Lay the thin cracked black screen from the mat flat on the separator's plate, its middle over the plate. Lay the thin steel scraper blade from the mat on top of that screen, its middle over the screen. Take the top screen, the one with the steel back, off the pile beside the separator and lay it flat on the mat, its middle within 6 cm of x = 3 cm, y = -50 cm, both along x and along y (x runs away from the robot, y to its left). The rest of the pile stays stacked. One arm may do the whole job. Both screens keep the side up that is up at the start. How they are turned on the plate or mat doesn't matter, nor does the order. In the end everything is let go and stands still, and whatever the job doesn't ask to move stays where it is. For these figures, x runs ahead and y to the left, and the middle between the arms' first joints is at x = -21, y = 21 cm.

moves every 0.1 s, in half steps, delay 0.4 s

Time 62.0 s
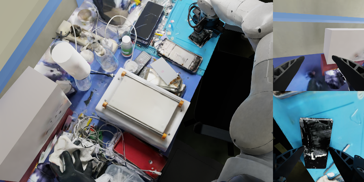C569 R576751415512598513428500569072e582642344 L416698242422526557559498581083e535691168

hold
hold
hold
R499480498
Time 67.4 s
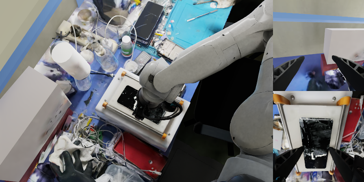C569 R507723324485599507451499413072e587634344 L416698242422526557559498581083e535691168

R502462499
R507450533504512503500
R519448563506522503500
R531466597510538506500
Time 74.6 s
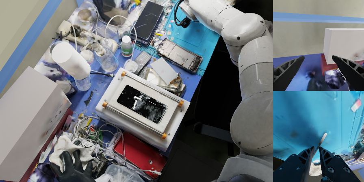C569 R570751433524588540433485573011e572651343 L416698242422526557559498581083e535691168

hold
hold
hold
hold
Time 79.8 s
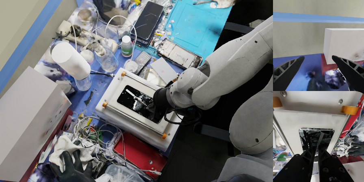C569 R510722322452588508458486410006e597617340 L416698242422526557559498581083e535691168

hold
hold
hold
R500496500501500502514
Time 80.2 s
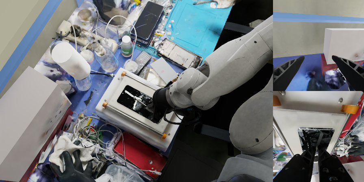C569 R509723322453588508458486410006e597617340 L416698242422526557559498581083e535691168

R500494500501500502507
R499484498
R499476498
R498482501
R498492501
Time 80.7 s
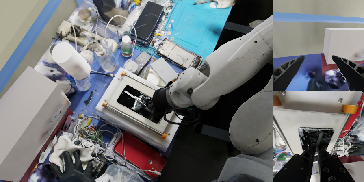C569 R510722322452588508458486410011e597616340 L416698242422526557559498581083e535691168

hold
hold
hold
R498478501498500501540
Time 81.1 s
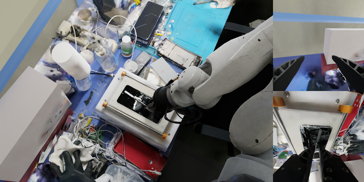C569 R510719322452588509458486410012e598614339 L416698242422526557559498581083e535691168

R500460504498500501540
R516458546500510491540
R534466582497522483527
R542480616497532479515
R547496629497536474505
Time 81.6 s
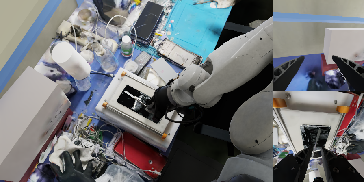C569 R510717322453588508458485411034e599612338 L416698242422526557559498581083e535691168

R549520633497536474500
R546538628497536474500
R541566601496530477500
R530582577497522483500
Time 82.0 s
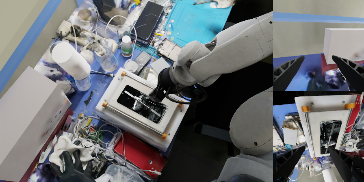C569 R518712338467594511442489420070e602605335 L416698242422526557559498581083e535691168

R520584539498512492500
R512576516
R507554501
R507536501
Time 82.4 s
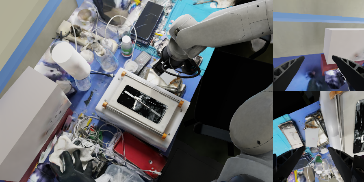C569 R526721360486598513424498435070e599612338 L416698242422526557559498581083e535691168

R504516503
R503508501
hold
hold
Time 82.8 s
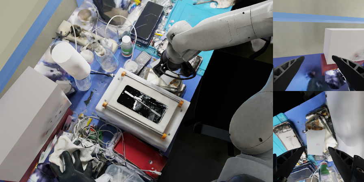C569 R528734364488598513422499437070e596620341 L416698242422526557559498581083e535691168

R502506499
R503510498
R505510497501502497500
R505510497
R503508498
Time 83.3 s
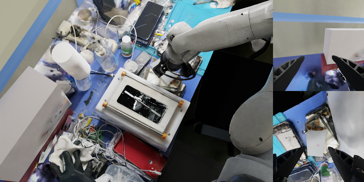C569 R528735364488598513422499437070e595621342 L416698242422526557559498581083e535691168

R504508500
R504510500
R503512498
R505512497
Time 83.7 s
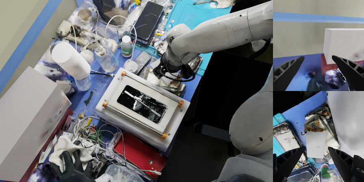C569 R528737363489598514422500438070e595622342 L416698242422526557559498581083e535691168

R503508498
R502508499
R500510500
R503510501
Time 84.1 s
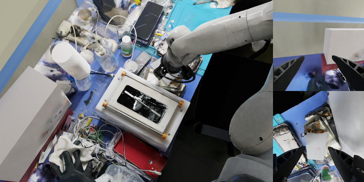C569 R529738363489598514422500438070e594623342 L416698242422526557559498581083e535691168

R503508501
R503506501
R502506499
R502506499
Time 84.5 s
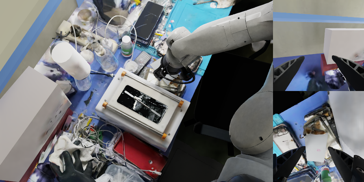C569 R529740363489598514422500438070e594624342 L416698242422526557559498581083e535691168

R502506499
R500506500
R501506502
R500500500
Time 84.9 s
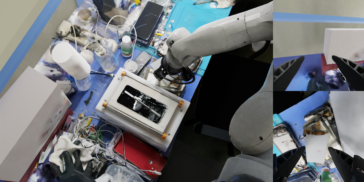C569 R529741363489598514422500438070e594624342 L416698242422526557559498581083e535691168

R500500500
hold
hold
R500500500500500500460
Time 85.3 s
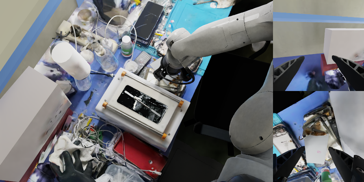C569 R529741363489598514422500438070e594625342 L416698242422526557559498581083e535691168

R500500500500500500460
R502502499500500500460
R502502499500500500460
R500500500500500500460
hold
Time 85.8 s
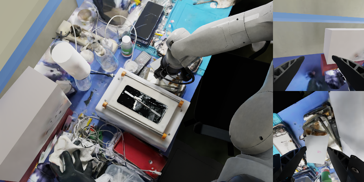C569 R529741363489598514422500438061e594625342 L416698242422526557559498581083e535691168

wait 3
R500482500
R500466500
R512448525
R524438546
R542454580
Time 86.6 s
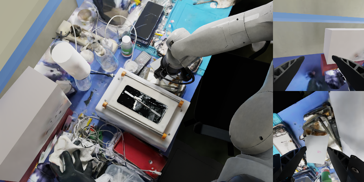C569 R529741363489599514421500438061e594624342 L416698242422526557559498581083e535691168

R555476598501504502490
R566492610502506499490
R568496609
R569502606502504499490
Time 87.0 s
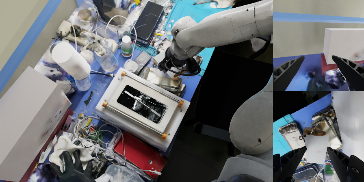C569 R533732368489599513422500437061e597618341 L416698242422526557559498581083e535691168

R569506606
R568514604502506499490
R568518604502506499490
R554540584
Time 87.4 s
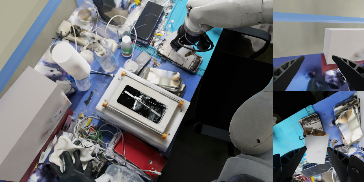C569 R545730389489598513421499439061e597616340 L416698242422526557559498581083e535691168

R543560568
R520568532
R510558517
R501540506
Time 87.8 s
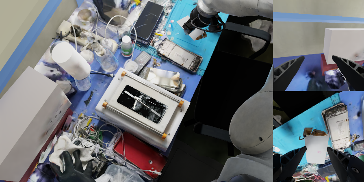C569 R558734408489599514420500440061e594624342 L416698242422526557559498581083e535691168

R502526503
R500508504
hold
R497498504
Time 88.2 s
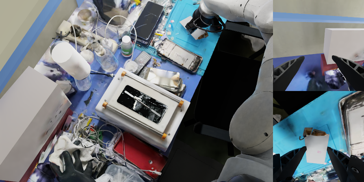C569 R561746414490599514420500441061e588637343 L416698242422526557559498581083e535691168

R497498504
hold
hold
hold
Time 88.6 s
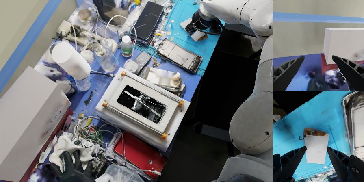C569 R562749415490599514419500441061e586640343 L416698242422526557559498581083e535691168

R499502498
R500506496500502500490
R500510496
R503508496
R501508497
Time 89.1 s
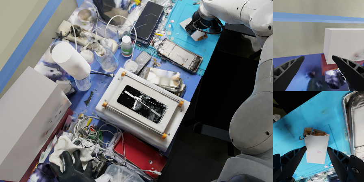C569 R561749415490598514419500441061e586640343 L416698242422526557559498581083e535691168

R502508499
R502508499
R504508500
R504508500
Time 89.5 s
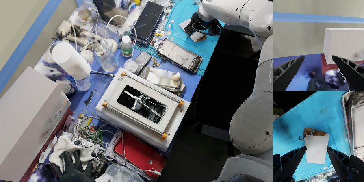C569 R561750414489598514419500441061e586640343 L416698242422526557559498581083e535691168

R502510499
R502510499
R500500500
R500500500
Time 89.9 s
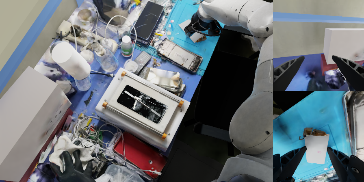C569 R561751414489598514419500442061e585641343 L416698242422526557559498581083e535691168

hold
hold
R502500499500502500516
R501500497500502500516
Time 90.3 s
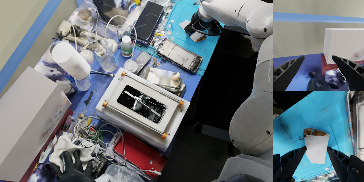C569 R561751415490598515419500442061e585642343 L416698242422526557559498581083e535691168

R502482499500500500513
R503466498
R505434497
R504414491
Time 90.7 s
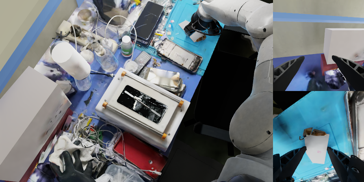C569 R561751415489598514419500442067e585641343 L416698242422526557559498581083e535691168

R506418490
R503436489
R500458491
R500472496
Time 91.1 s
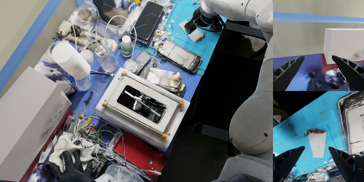C569 R562742415490598514418500442074e589634343 L416698242422526557559498581083e535691168

R498488497
R500494500
R498498501
hold
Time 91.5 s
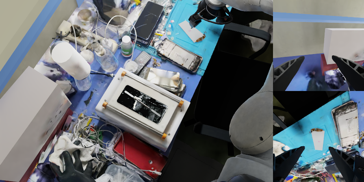C569 R563730413490598514419500442074e594624342 L416698242422526557559498581083e535691168

hold
hold
hold
hold
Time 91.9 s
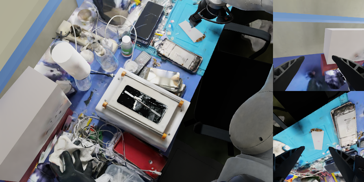C569 R563729413490598514419500442074e595623342 L416698242422526557559498581083e535691168

hold
hold
hold
hold
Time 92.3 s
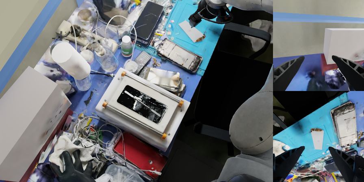C569 R563729413490598514419500442074e595623342 L416698242422526557559498581083e535691168

hold
hold
hold
hold
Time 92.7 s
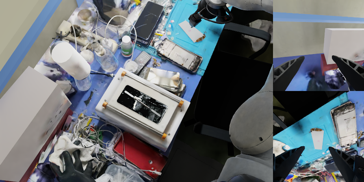C569 R563729413489598514419500442074e595623342 L416698242422526557559498581083e535691168

done
